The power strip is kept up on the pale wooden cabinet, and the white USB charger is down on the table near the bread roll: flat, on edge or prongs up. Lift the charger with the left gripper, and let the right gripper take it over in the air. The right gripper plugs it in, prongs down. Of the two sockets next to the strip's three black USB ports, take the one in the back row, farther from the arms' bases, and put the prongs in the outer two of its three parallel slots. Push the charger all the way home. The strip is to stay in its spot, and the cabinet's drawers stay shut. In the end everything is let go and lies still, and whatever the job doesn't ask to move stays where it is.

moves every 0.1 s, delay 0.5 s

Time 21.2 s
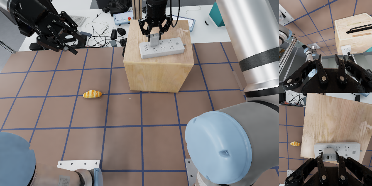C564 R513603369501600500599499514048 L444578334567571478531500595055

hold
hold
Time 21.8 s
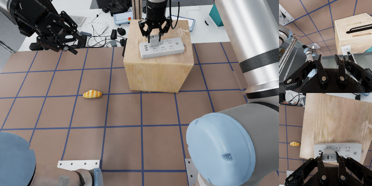C564 R513604369501600500599499514048 L444578334567571478531500595055

R500501500500500500522
R500496500500500500520
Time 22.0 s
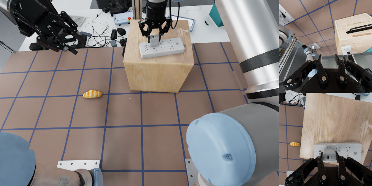C564 R513604369501600500599499514048 L444578334567571478531500595055

R500491499500500500505
R501478497
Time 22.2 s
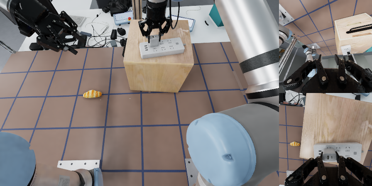C564 R513604369501600500599499513048 L444578334567571478531500595055

R501467496
R501462483
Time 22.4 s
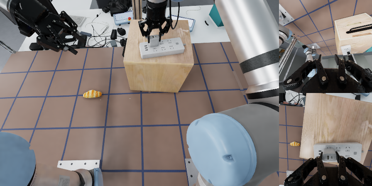C564 R513604369501600500599499514065 L444578334567571478531500595055

R501459470
R501463462
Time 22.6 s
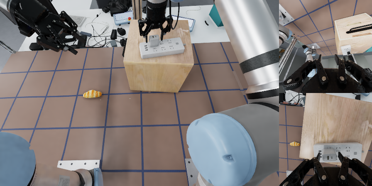C564 R513604369501600500599499513070 L444578334567571478531500595055

R501465456
R501473462
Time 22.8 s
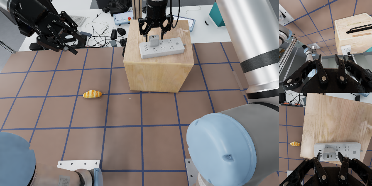C564 R513601368501600500599499513070 L444578334567571478531500595055

R501481469
R500488479
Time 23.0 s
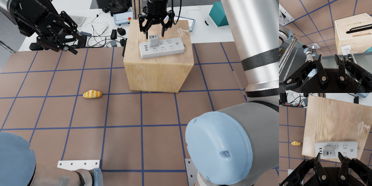C564 R513596367501600500599499513070 L444578334567571478531500595055

R500493487
R499496492
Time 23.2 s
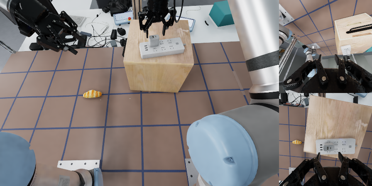C564 R513592362501600500599499513070 L444578334567571478531500595055

R499498496
R499499498
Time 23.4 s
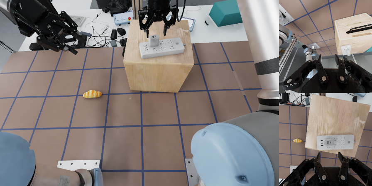C564 R513588357501600500599499513070 L444578334567571478531500595055

hold
hold
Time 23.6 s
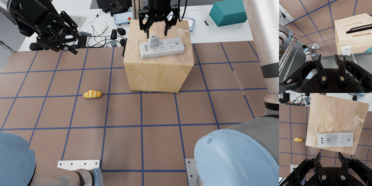C564 R513587355501600500599499513070 L444578334567571478531500595055

hold
hold
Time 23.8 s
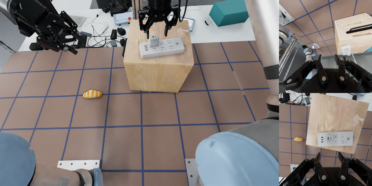C564 R513587354501600500599499513070 L444578334567571478531500595055

hold
hold
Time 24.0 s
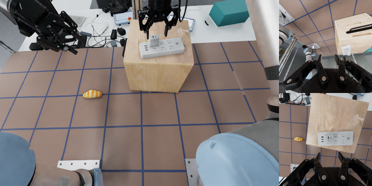C564 R513587354501600500599499513070 L444578334567571478531500595055

hold
hold
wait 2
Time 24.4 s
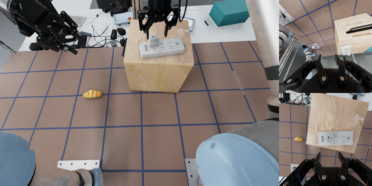C564 R513586354501600500599499513070 L444578334567571478531500595055

hold
hold
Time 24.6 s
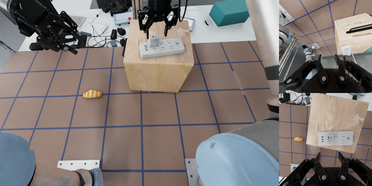C564 R513587354501600500599499513070 L444578334567571478531500595055

hold
hold
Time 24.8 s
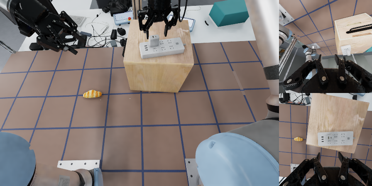C564 R513587354501600500599499513070 L444578334567571478531500595055

hold
hold
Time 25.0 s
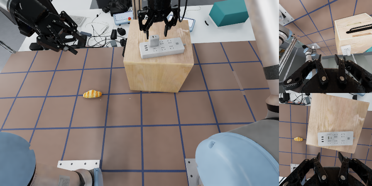C564 R513587354501600500599499514070 L444578334567571478531500595055

hold
hold
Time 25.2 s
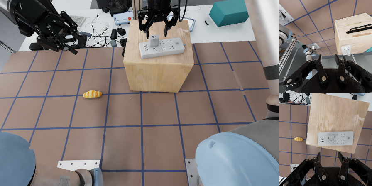C564 R513587354501600500599499513070 L444578334567571478531500595055

hold
hold
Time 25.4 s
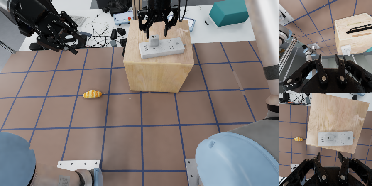C564 R513587354501600500599499513070 L444578334567571478531500595055

hold
hold
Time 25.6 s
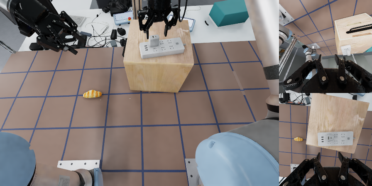C564 R513587354501600500599499513070 L444578334567571478531500595055

done
